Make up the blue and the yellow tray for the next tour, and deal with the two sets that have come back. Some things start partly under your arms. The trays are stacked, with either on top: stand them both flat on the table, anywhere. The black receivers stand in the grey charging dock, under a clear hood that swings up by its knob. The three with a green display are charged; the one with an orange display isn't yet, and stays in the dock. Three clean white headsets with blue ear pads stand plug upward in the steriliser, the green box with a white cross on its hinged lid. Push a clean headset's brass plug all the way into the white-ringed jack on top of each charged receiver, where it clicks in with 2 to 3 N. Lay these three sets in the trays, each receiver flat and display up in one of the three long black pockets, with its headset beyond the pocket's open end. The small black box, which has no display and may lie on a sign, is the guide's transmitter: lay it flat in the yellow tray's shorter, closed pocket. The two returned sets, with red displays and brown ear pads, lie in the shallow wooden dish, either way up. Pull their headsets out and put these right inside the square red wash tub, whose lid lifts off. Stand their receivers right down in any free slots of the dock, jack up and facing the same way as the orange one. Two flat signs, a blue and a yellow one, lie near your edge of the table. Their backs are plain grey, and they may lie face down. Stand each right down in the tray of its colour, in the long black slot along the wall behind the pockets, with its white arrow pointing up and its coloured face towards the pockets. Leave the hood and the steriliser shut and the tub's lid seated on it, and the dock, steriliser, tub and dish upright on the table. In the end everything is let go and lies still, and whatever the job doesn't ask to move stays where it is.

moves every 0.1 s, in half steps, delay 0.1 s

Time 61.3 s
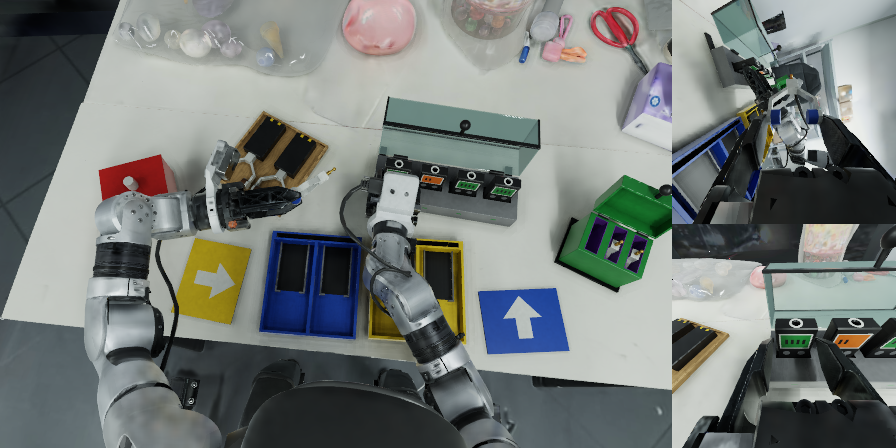C570 R526660325518530594598504479045e542645242 L492638305599502516507404472054e441628260

R503496504
R503496504
R503496504
R502496502
hold
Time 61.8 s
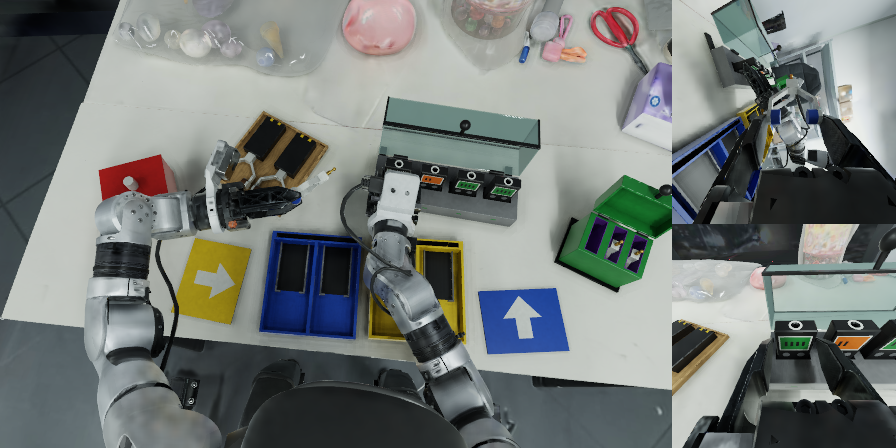C570 R527659325518530594598505479045e542645242 L492638305599502516507404472054e441628260

hold
R502500500502500500484
R500500500502500500484
R500500500502500500490
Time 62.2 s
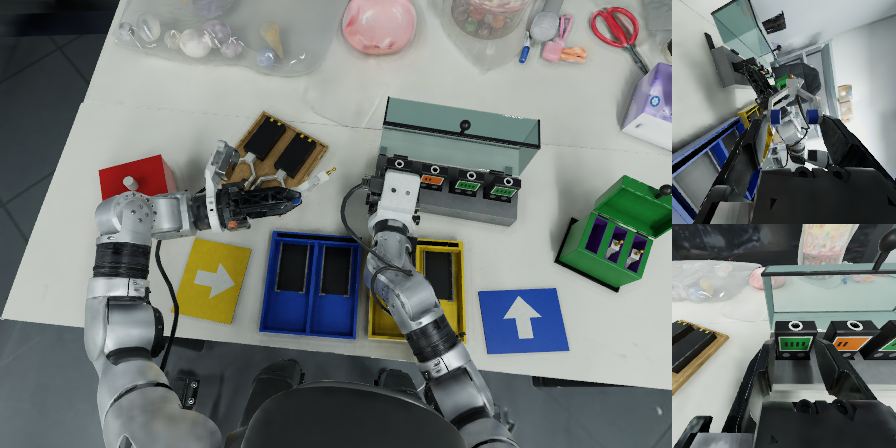C570 R527659326518529594598505479040e542645242 L492638305599502516507404472054e441628260

R500502500500500500490
R500500500500500500490
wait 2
R500470500
R502440498
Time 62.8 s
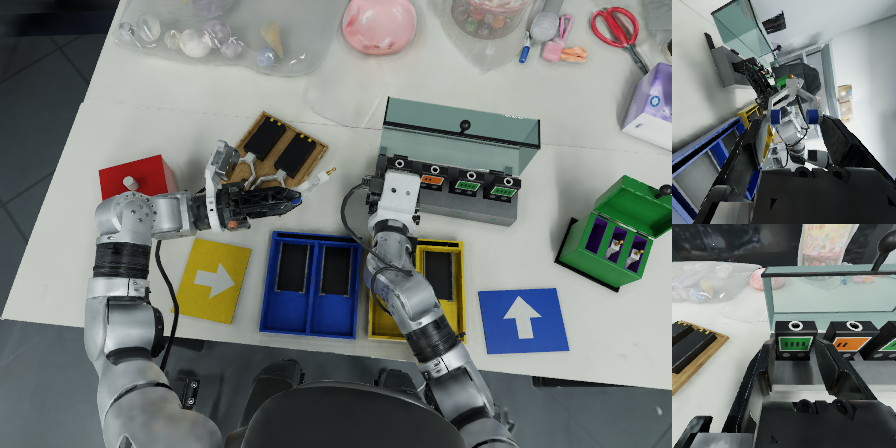C570 R527659326518529594598505479040e542645242 L492638305599502516507404472054e441628260

R500438498
R495456497504494487490
R491472497508488472490
R485478496510484460490
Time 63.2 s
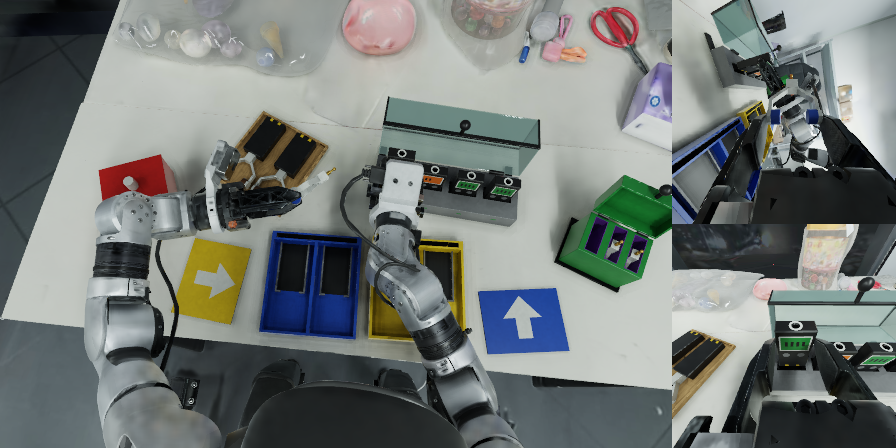C570 R527651325518527595598501481040e543643243 L492638305599502516507404472054e441628260

R481480497513482457490
R481484497513482457490 Le491492497
R482484499513482457490 Le489490498
R482482499514482459490 L476482500492496491490
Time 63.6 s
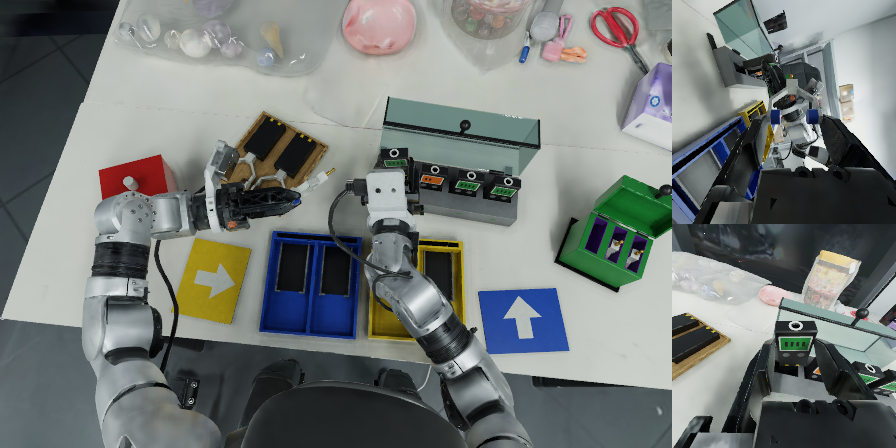C570 R525648325513517598597477491040e547642244 L492639305599503516508405471054e441627260

R484484499512482462490 L450472502486490486490
R490488500510488472490 L447472501486490488490
R490486500510488472490 L481490497483490483490
R490484500511488468490 L513506492480488479490
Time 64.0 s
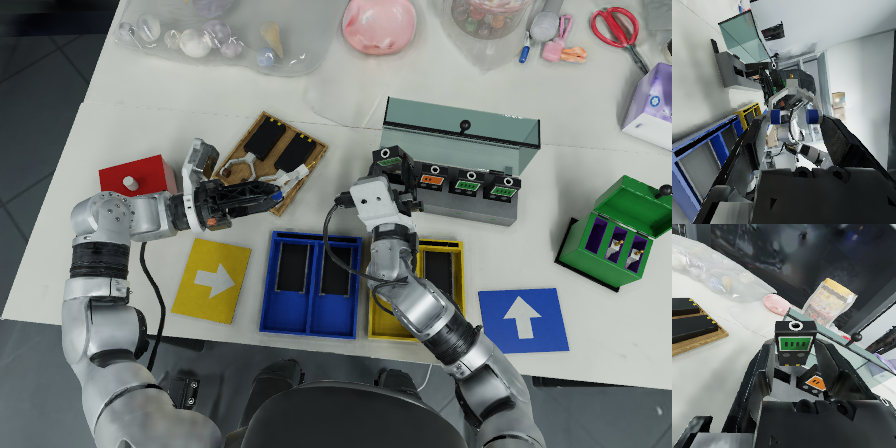C570 R523647324506508599590457498040e551641245 L486635306598499520504403478054e438626259

R490484500514486461490 L541520491481486481490
R488486498512486464490 L556516493488490486490
R492488499510490472490 L550508498494492489490
R492486499511490470490 L534502507497494494490
